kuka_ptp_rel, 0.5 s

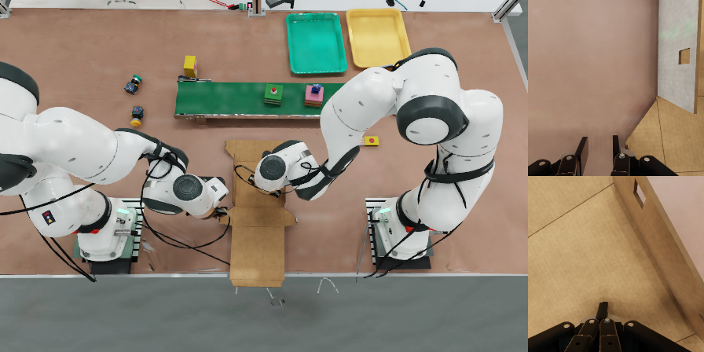R joints 48 28 27 -134 -53 157 151, 104 -27 16, 13 6 -99, -50 -86 -11, 0. L joints -58 4 -29 -162 10 167 -96, -3 159 49, 1 -2 -100, -3 -100 2, 30. Camera -224 -12 1124, 33 -2 -95, -1 -100 1

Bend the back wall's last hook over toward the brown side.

R: PTP_REL {A1 2.29, A2 -0.58, A3 -2.18, A4 -0.22, A5 2.10, A6 0.87, A7 -1.31}
R: GRIP(0.0)
L: PTP_REL {A1 -0.04, A2 -0.24, A3 -0.52, A4 1.15, A5 -1.02, A6 -1.36, A7 0.47}
